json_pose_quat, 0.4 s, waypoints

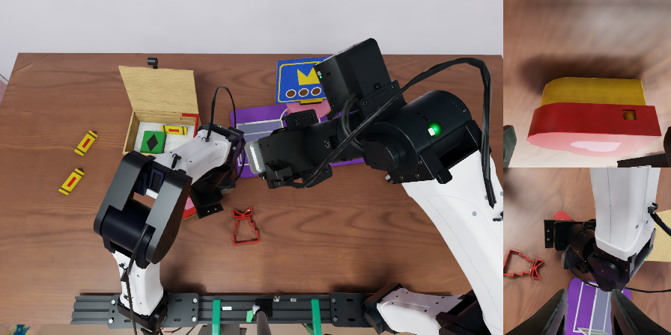R 248 8 353, 10 67 -73, 88 29 39, 28. L 259 185 38, -23 45 -86, -88 -48 -2, 94. Camera 67 36 793, 35 -1 -94, 0 -100 1
{"right": {"position": [0.248, 0.008, 0.353], "rotation": [0.145, -0.494, -0.789, -0.335], "gripper": 0.028}, "left": {"position": [0.259, 0.185, 0.038], "rotation": [0.142, -0.831, 0.489, 0.224], "gripper": 0.094}}

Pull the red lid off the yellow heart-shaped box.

{"right": {"gripper": 0.029}, "left": {"position": [0.257, 0.192, 0.030], "rotation": [0.138, -0.828, 0.496, 0.224], "gripper": 0.095}}
